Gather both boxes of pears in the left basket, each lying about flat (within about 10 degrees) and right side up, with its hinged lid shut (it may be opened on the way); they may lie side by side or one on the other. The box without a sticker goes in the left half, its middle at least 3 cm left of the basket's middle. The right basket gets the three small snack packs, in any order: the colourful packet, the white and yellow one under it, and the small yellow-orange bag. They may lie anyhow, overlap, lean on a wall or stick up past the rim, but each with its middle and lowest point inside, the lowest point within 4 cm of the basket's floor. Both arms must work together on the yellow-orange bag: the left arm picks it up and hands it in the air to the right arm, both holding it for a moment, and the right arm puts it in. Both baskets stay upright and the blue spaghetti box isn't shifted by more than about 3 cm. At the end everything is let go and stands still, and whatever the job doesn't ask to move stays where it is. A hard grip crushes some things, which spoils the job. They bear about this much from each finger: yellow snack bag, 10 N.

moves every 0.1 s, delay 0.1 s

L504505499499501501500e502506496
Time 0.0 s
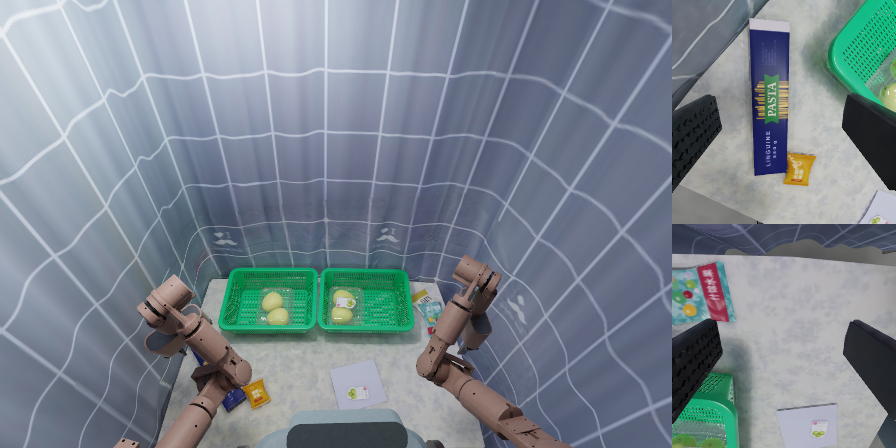C546 R605770384500600502508502400082e569733347 L401758375500596527574482565083e442734340

L515516497498502502500e506519486
L533533490495505503500e512535470
L550548480491509504500e516546455
L562557466489512503500e517548444
L569558454488513501500e517544438
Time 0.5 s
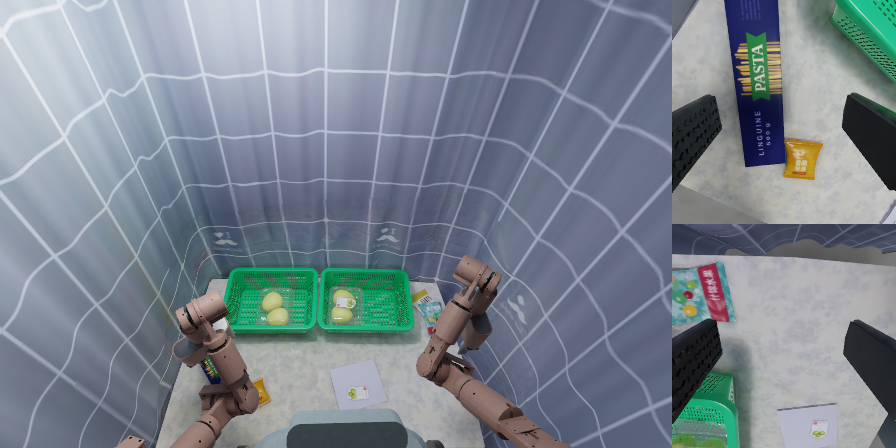C546 R605770384500600502508502400082e570733347 L418774369497599517580492560083e448747327

L566553448488512500500e515535440
L554540451489510499500e512524450
L534524467493507499500e507513469
L513509488498503499500e502505488
L502502499
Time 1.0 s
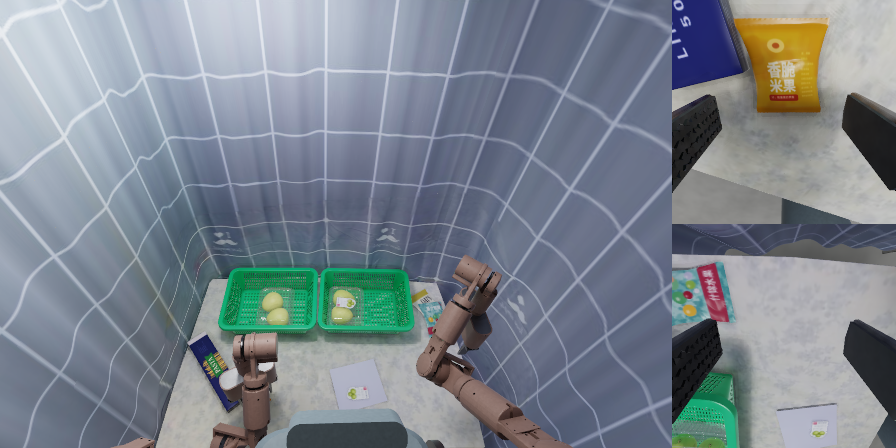C546 R605770384500600502508502400082e570733347 L446794348499600499589501546083e455761303

L500500502
L499499503
L499499503
L499499503
L499500502
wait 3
R500500500500500500468 L500506501
R500500500500500500468 L501512501
R500500500500500500489 L501514500
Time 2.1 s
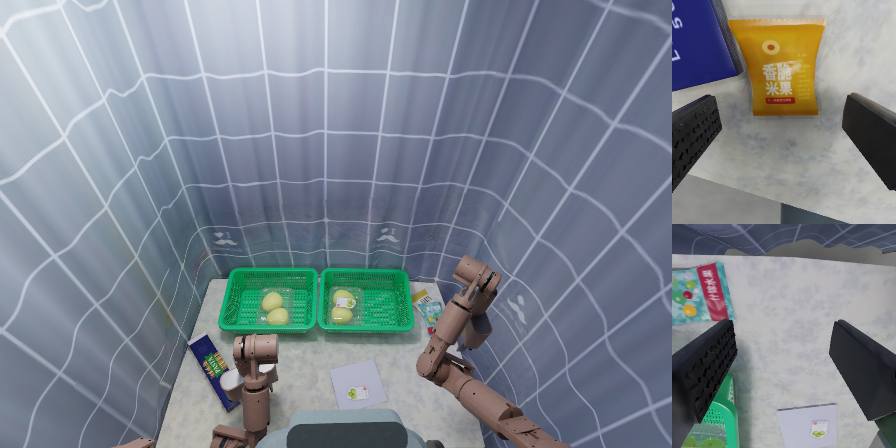C546 R605770384500600502508502400058e570733347 L446796349500600500589500546083e454762302

L500514500500499500500
L500511499
Re506504500 L500512499
Re506505500 L500514500
L500513499e504501491
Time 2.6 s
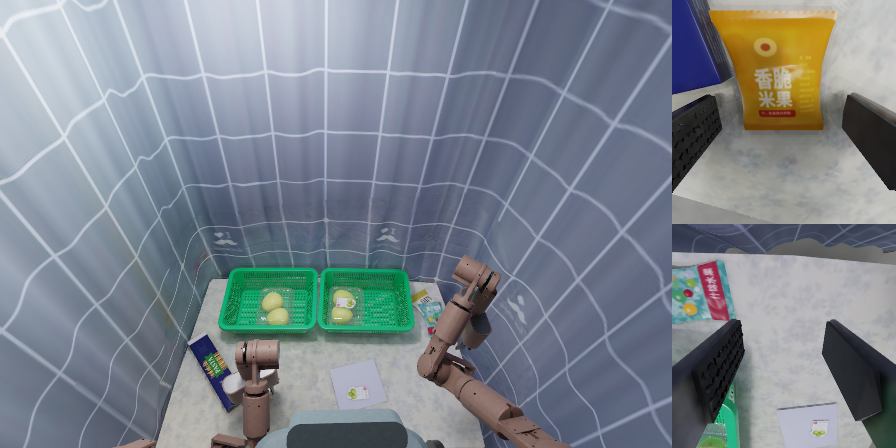C546 R605770384500600502508502400052e570734347 L446802349500600501588500547083e454764297

L500508499e505499494
L501505499
L500503500499500500477
L500501499499500500477
L500500499500500500491
